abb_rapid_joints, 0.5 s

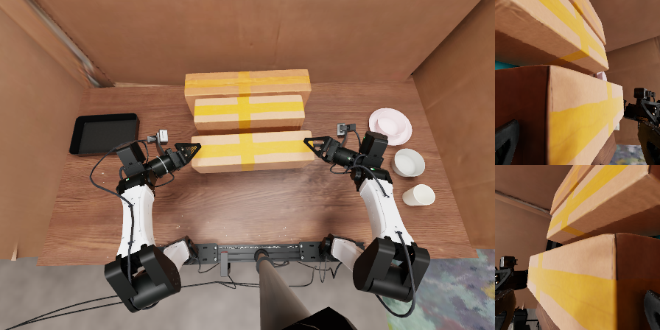R joints -14 75 46 -14 -63 26, 340 -179 221, 55 78 -31, 18 -48 -86, 94. L joints 21 74 48 -23 66 -20, 325 212 224, 58 -75 -31, -13 -46 88, 94. Camera 30 35 900, 33 0 -94, -2 -100 -1
T_ROB_R: MoveAbsJ [-14.3,75.3,46.2,-13.6,-62.9,26.2], vmax, fine, tool0;
T_ROB_R: g_MoveTo 94.0;
T_ROB_L: MoveAbsJ [21.2,74.4,47.8,-23.2,65.6,-19.5], vmax, fine, tool0;
T_ROB_L: g_MoveTo 94.0;

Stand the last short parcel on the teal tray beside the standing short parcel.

T_ROB_R: MoveAbsJ [-12.3,76.3,48.2,-12.9,-69.7,26.3], vmax, fine, tool0;
T_ROB_R: g_MoveTo 93.5;
T_ROB_L: MoveAbsJ [19.3,76.0,50.4,-24.3,73.2,-18.4], vmax, fine, tool0;
